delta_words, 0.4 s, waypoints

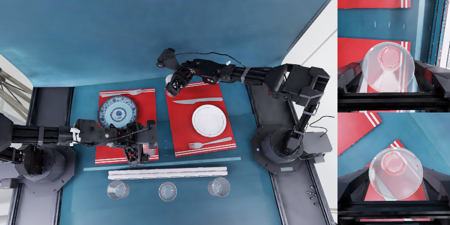R 19 783 462, -34 91 22, 52 -1 85, 67. L -89 782 185, 42 91 7, 14 1 -99, 67. Camera 870, 0 92 38, 100 0 0

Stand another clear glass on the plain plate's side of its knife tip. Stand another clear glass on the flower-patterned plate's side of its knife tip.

R right 23 up 74 near 23 ccw 1 tipleft 1 open 1 L left 21 up 22 near 2 tipleft 1 open 1
